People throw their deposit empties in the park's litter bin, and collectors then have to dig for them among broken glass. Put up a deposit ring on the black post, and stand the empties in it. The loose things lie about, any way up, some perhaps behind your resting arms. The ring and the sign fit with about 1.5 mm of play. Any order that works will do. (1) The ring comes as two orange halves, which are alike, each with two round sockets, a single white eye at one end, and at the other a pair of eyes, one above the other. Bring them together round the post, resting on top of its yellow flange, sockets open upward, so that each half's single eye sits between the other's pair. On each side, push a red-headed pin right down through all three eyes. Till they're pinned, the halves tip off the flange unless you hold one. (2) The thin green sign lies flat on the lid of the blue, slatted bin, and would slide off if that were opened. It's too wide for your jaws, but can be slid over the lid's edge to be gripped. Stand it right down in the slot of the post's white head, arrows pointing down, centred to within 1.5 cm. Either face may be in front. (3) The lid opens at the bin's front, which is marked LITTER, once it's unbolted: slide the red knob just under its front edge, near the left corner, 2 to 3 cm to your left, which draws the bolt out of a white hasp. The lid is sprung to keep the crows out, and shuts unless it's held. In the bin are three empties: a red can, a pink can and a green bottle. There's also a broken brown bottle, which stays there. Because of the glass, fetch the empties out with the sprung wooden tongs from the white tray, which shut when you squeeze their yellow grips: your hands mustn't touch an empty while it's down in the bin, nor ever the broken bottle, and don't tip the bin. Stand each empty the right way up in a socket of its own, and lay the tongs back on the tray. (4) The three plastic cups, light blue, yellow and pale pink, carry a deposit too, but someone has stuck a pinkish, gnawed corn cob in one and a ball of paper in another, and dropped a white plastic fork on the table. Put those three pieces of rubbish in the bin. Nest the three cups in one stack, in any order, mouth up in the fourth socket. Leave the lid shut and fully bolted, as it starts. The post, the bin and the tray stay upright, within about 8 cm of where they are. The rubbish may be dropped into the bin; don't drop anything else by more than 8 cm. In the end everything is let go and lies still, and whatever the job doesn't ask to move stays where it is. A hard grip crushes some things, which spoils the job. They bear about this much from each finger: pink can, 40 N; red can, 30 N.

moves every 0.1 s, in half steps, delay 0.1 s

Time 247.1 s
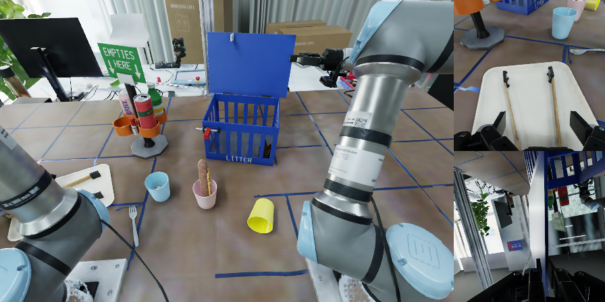C543 R556585457400498510491480402013 L362652366572565525531501405084

L792464539511540456500
L722470521507530467500
L771462503505536459500
L704470495501528469500
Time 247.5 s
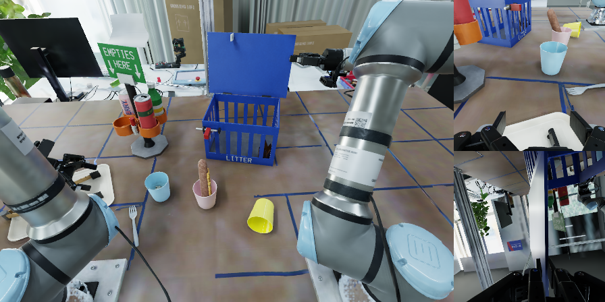C543 R556585457400498510491480402013 L394649372585551515516502401084

L733464477500532463500
L727462462497530464500
L700466458497526469500
L645476466497518477500
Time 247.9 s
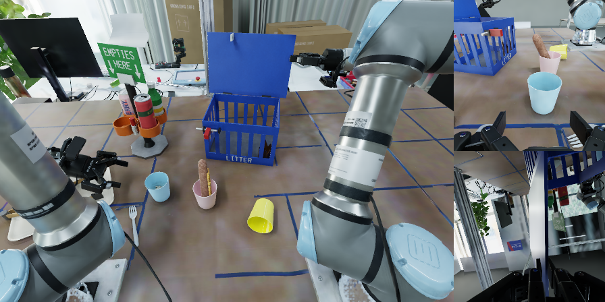C543 R556585457400498510491480402013 L421644370592538504504501400084

L590486475498512487500
L549492486499506493500
L524496493
L511498497
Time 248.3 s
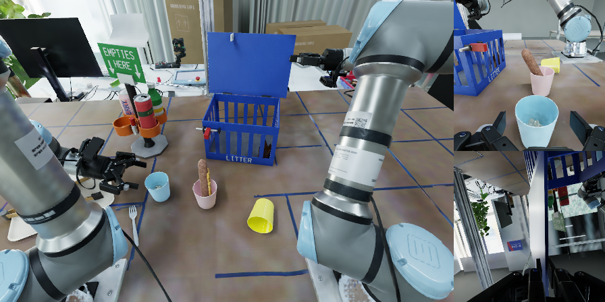C543 R556585457400498510491480402013 L435642367595531498497500400084

L505500498
hold
hold
hold
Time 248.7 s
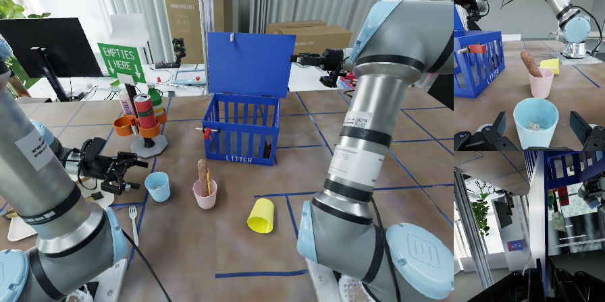C543 R556585457400498510491480402013 L436642367595531497497500400084

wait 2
L507506499
L513512501
L513512501
L516516500
L518516501
L518516501
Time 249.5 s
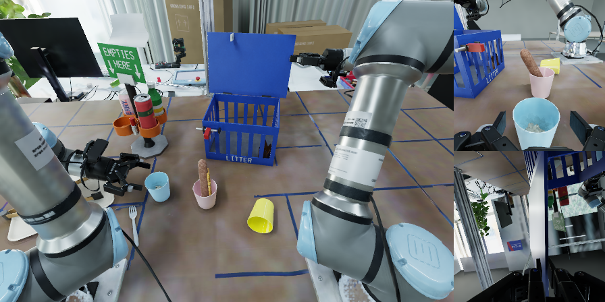C543 R556585457400498510491480402013 L438643367595531497497500400084

L518516501
L516516500
L516516500
L514514499
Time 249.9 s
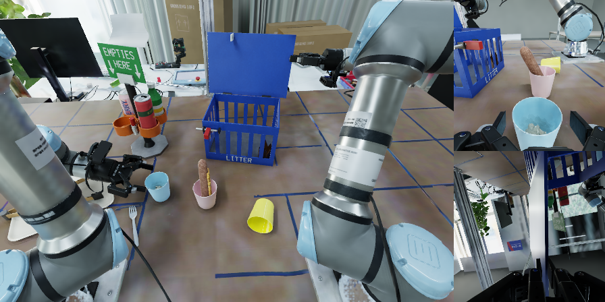C543 R556585457400498510491480402013 L440645367595531497497500400084

L514512499
L512512500
L512510500
L512510500
